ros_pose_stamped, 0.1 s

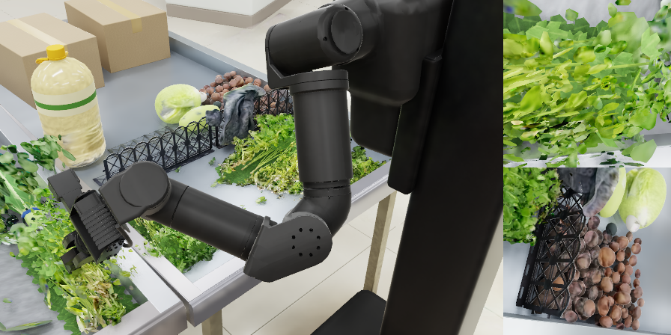R 368 -332 246, 76 22 -61, 27 -96 -1, 108. L 264 573 123, 59 0 -81, 0 -100 0, 20. Camera -503 812 846, 61 -56 -56, -67 -74 0
right_pose: {position: {x: 0.3677, y: -0.3323, z: 0.2463}, orientation: {x: -0.887, y: -0.123, z: -0.440, w: 0.064}}
right_gripper: {position: 0.1080}
left_pose: {position: {x: 0.2644, y: 0.5727, z: 0.1228}, orientation: {x: 0.951, y: 0.001, z: 0.311, w: 0.002}}
left_gripper: {position: 0.0201}

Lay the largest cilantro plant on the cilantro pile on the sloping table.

left_pose: {position: {x: 0.2646, y: 0.5726, z: 0.1223}, orientation: {x: 0.951, y: 0.001, z: 0.311, w: 0.002}}
left_gripper: {position: 0.0480}
